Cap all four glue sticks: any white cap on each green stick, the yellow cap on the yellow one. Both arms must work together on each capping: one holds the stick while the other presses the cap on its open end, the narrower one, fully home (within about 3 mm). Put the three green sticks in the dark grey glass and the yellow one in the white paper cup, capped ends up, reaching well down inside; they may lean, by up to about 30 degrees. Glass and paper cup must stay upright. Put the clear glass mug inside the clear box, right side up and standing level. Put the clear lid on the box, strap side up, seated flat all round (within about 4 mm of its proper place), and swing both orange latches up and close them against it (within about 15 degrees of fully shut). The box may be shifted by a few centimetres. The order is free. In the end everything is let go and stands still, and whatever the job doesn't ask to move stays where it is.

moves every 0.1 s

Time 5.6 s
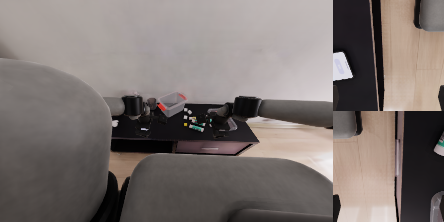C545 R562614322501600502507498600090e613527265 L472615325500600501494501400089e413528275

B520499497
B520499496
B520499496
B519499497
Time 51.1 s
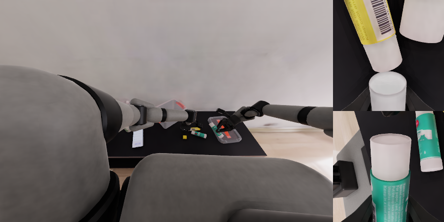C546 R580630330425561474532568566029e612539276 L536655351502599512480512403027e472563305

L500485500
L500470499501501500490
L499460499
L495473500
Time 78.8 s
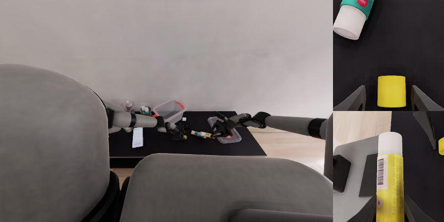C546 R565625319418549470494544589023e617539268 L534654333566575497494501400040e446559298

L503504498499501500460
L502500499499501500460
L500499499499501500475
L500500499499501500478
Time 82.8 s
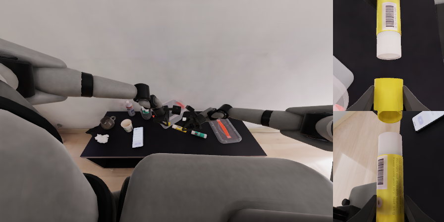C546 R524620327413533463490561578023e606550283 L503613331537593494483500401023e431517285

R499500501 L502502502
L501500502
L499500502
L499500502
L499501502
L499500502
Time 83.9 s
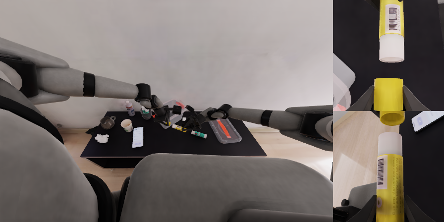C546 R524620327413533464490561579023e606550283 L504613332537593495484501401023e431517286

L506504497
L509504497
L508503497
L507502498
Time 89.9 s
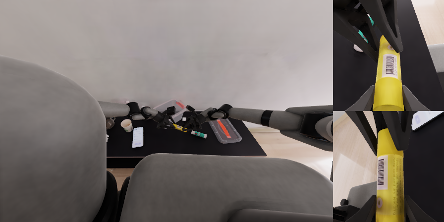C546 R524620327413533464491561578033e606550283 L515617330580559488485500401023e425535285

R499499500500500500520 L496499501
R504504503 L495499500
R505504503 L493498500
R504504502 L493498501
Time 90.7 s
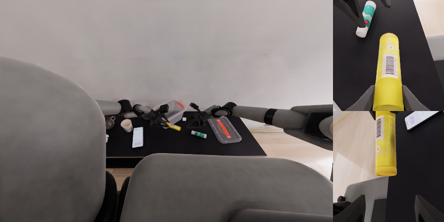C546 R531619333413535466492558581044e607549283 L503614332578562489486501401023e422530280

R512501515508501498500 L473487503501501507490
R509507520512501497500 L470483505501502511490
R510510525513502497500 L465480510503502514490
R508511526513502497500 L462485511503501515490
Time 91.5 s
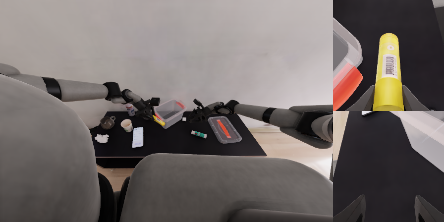C546 R539625350416552485500529596044e605551285 L482607338553585492481502402023e422517273

R506510522512502498500 L464496508502500514490
R506511521512502497500 L463497509502500514490
R506511525514502497500 L461498508501501515490
R505509523512502498500 L464498508501500514490
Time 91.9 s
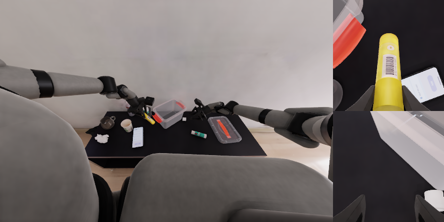C546 R543629360418557497505511599044e603554286 L468607342535593495480503402023e422514272

R504510522512501497496 L467497508502500514490
R505512524514501497500 L464498508502501515490e499498497
R504509522512502498500 L467497507501501513490e499499497
R497518517509501498500 L466498507501500513490
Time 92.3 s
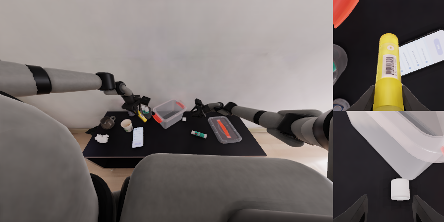C546 R546634369421561509507494600040e599559288 L457606346517598499478503403023e423513272

R491528516509501498500 L461501507501500515490
R488527512507501499500 L465500507501499514490
R489514504 L468499508501500513490
R494502502 L466501507501501514490
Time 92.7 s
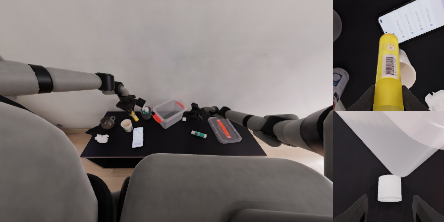C546 R543643372422561514508488599040e594565291 L444608350499600503476503403023e423513273

R499497503 L465502506501500514490
R500497503 L473504504501499511490
R500498503 L480505504501500508490
R500498502 L482505503500500507490
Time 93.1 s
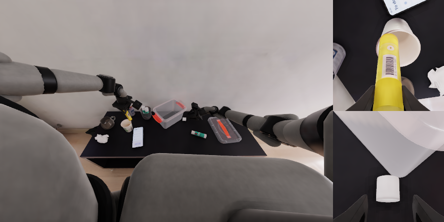C546 R544642372422561514508488599040e594565291 L435610353485599506475502403023e424513275

L484504503500499506490
L487505501500499505490
L489504501500499504490
L489503501
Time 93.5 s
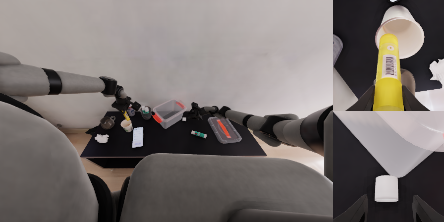C546 R544642373422561515508487599040e593565291 L432612354479598506475501403023e425514276

L490502501500499502490
L490501500501500503490
L491501501501500503490
L491501500
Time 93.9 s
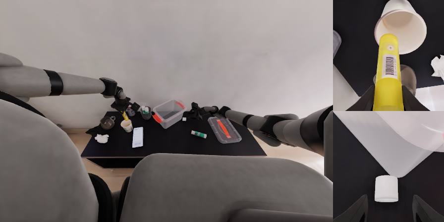C546 R544642373422561515508487599040e593565291 L430613355477597507475501403023e425515277

L493500500
L493500500
L495499500
L495499499
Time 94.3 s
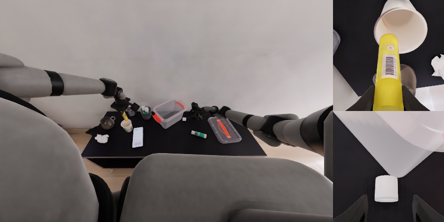C546 R544642373422561515508487599040e593565291 L429614355476597507475501403023e425515277

L496499499
L496498500
L496498500
L496499499
L498499499
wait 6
R493513501500500500507 L500505494500500501490
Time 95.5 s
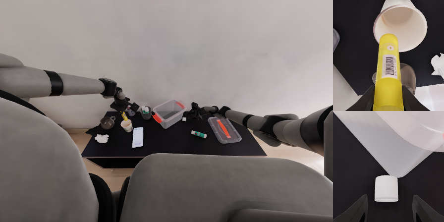C546 R544643373423561515508486599042e592566291 L428614355476597507476501403023e425515277

R486527502500499500507 L501510488
R483524501 L501510488
R480521495498499502500 L502514497
R485516498 L501521501
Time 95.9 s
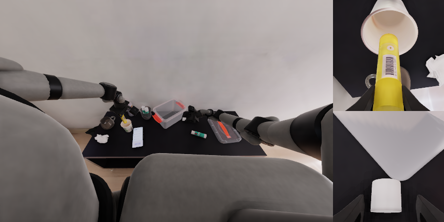C546 R539651374423561516508486599046e585571294 L427618351475596507476501403023e424516276

R490512499 L503530500
R492508498 L504532501
R494505497498499501460 L505531501
R497503497498499501460 L505529502
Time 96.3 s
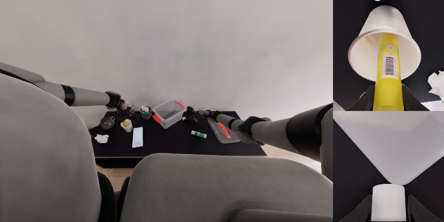C546 R538653375422561515508486599029e581572296 L427630350474596506476500403023e425522280

R498502498499499500469 L505522503
R498502497499500500474 L504517502
R498502497499500500474 L504508503501500500514
R500502498499500500474 L503503503501500500510
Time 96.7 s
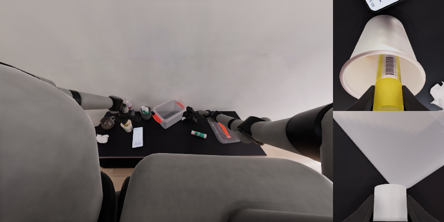C546 R537653375422561515507486599027e581572296 L427635350474596506476499403027e426526282

R502502499 L504500504501501500509
L503500504
L504500503
R502502499 L504500503
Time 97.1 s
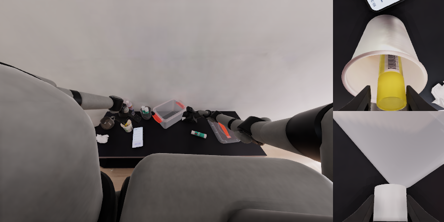C546 R537653375422561515508486599027e582572295 L427635350474596506476499403031e426526283

R509489498 L503500502
R516476497 L502500502
R529477493501503499490
R537482492502507499490
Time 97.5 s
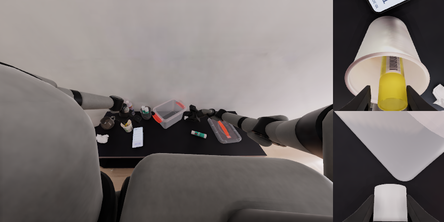C546 R542646371422560516510487599027e591567291 L428635351474596507475500403031e426526283

R532494486501506499490
R530502482500506499490 L504486501
R529501481500507500490 L508471501500500498500
R529502479500508500490 L509462501
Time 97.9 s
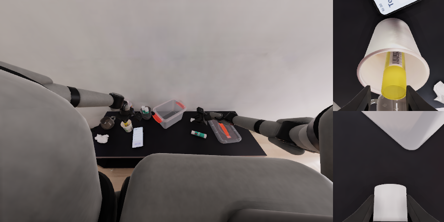C546 R554646364424561523519486597027e601563284 L431629352476597508475501403031e426523282

R525509484500507499490 L514469500500499497500
R517513489500504499490 L526479499499499495500
R509513491500502501490 L532484499498499494500
R504507494 L520490499498500496500
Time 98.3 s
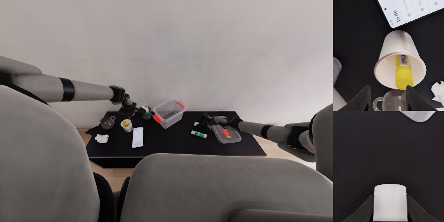C546 R560651358426562526524488596027e605563280 L440621352482598508475503403031e426518280

R501506498 L522488501498500496500
R499504503 L527487499497500495500
R498504505 L536484501498501494500
R494501502 L524488501499501496500
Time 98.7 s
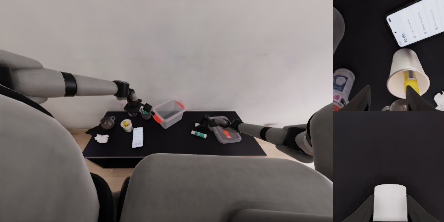C546 R561653359426561528525487596027e604565280 L451615353489599507475504403031e427517280

R494501500501499501520 L523491499499500496505
R496501499501499500520 L528491499498499495505
R496501499501499500518 L537487501498501494500
R496498501 L525490501498501496500
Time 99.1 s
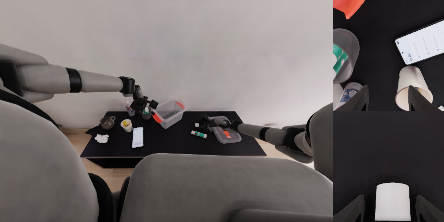C546 R561654359426562528525487596046e604565280 L462612354496600507475505403035e428516282

R496498502 L524494499498501496500e500504504
R497498501 L529496499498500495500e501507506
R497498501 L537497497497501493500
L524501495496500495500
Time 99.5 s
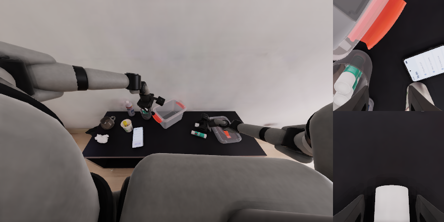C546 R561654359426561528525487596046e604565280 L474609356503600507475507403035e429518285

L525502497497500496500
L531502499498500495500
L540503499498502493500
L527504498498501495500
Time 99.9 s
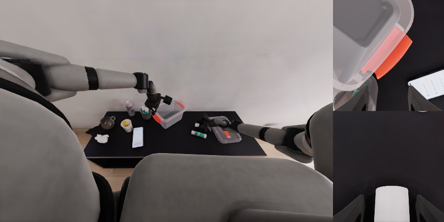C546 R561654359426561528525486596046e604564280 L486609356510599505475507404035e432521289

R501488496499500500500 L525506499498500495506
R502477493498501499500 L530508501499500494506
R508471493497503497500 L539510501499501493500
R513479499499503497500 L525508499498501495500
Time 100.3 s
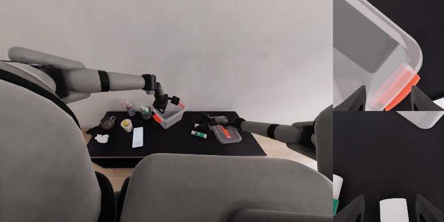C546 R559645356426562527524488596046e609557278 L498611356518598504474508404040e435525293

R515491488496504496500e514482487 L523509500498500495500
R515497474493505494500e516479483 L528510502499500494500
R516499467491505493500 L535513501499500494500
R515500478494504494500 L526510498498501496500
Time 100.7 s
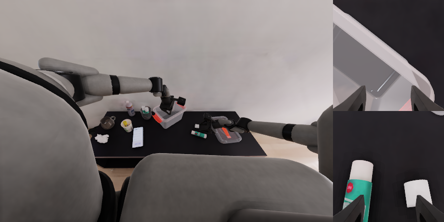C546 R562644346432569524528494596046e613550273 L509614357524597503474509404040e439530297

R514496488496504495500 L520508499498500496500
R511496487496504496500 L518506501499500496500
R510499484495504497500 L517507500499500497500
R510500486496503497500 L515506498499500497500
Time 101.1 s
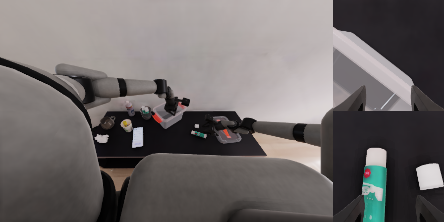C546 R564643341435573523530497595046e615544270 L516616357529596502474510404040e442534300

R509499490497503497500 L511505500
R508499492497503497500 L508505500499500498500
R507500493497502498500 L507504500
R506500494498502498500 L506503500
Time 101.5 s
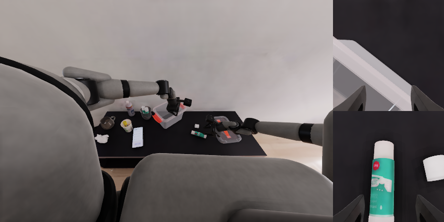C546 R566642339437575522532498595046e616542269 L519617357530595502475510404040e443536301

R506500494498502498500 L506503499499500499500
R506501494497502498500 L506503499
R507501494497502498500 L505503500499500498500
R505500494498502499500 L504503500
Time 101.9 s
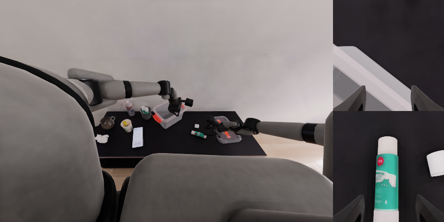C546 R566642337439576522532499595046e616541268 L521618357532595501475510404040e444537302

R504501496 L501502500
R504501498 L501502499
R504501498 L501501499
R504501499
R504501499
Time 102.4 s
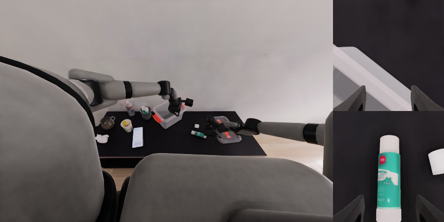C546 R567642336439576522533500594046e617540267 L522618357532595501475510404040e445537302

R503501499
R502501499
hold
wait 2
R495514501
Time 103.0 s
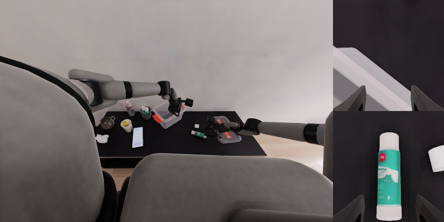C546 R567642336440577522534500594046e616541268 L522618357532595501475509404040e444537302

R489528503
R484531504
R483523504
R488516506
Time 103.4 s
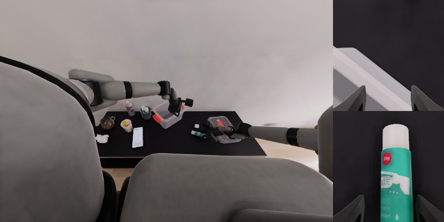C546 R563653336440577521534502594046e614549271 L522618357532595501475509404040e444537302

R493508506501499500460
R495501505501499500460
R497499503501499500469
R498499503501499500472
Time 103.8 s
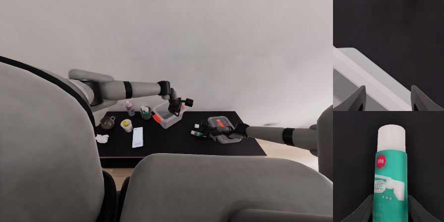C546 R563654337440577521534501594029e613550272 L522618357532595501475509404040e445538302

R498500503501499500472
R498500503501499500472
R498499502 L514505501500500498505
L529509502500500495505
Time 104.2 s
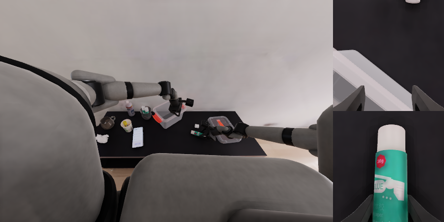C546 R562654338440577521534500594029e613550272 L525619358534594501475510404043e446539302

L539511502500501493500
L524507501500501496500
L522506503500500496500
L528508506501500495500
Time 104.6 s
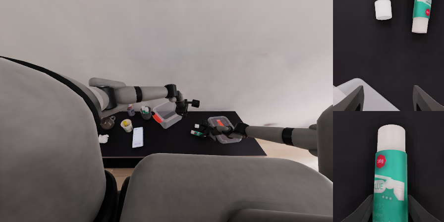C546 R562654338440577521534500594029e613550272 L536622358541591499476510403044e452545305

L537511504501501494500
L526507499500501496500
R504487497499500501490 L522509502500500496500
R508474494499500502490 L525514506501500496500
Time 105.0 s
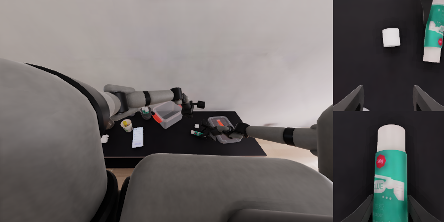C546 R562651337439576521533501594029e614549271 L547626359547588499476511403044e459551307

R513466493498500502490 L532519503500501495500
R512480495 L524510498500501496500
R502486489496500504490 L515517500
R494485481492500507490 L510527504
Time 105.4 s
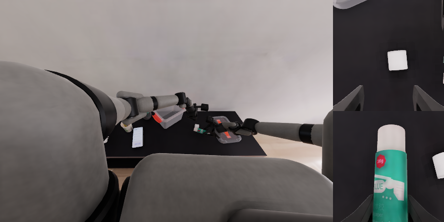C546 R564642335436574518533505594029e616542268 L555633360550586498476512404044e466558307

R493482477490499509490 L514535500
R499488488494500505490 L511521497
R497486486493500507490 L506507498
R489481477489500511490 L501498502
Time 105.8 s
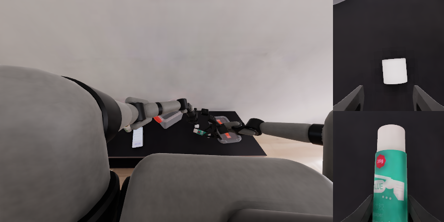C546 R561636328428568510531520593029e617538266 L558642358550586497477510403044e471562306

R493486482493500508490 L501497503
R495488485494500507490 L500498503
R493486483492499508490 L500498503
R492486481491499508490 L500498502
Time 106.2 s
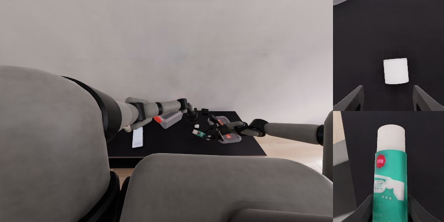C546 R557631323420560502527532591029e618536263 L558642359550587498477511403044e471562306

R497492489495500505490 L500499502
R498494490496501504490
R497493489495500504490
R496492488495500505490
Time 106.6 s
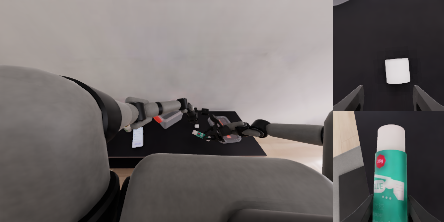C546 R556628319417556499524538589029e618535262 L558642359550587498476512404044e471562306

R498494491496500504490
R499495491496500503490
R498496492496500503490
R498496492497501502490
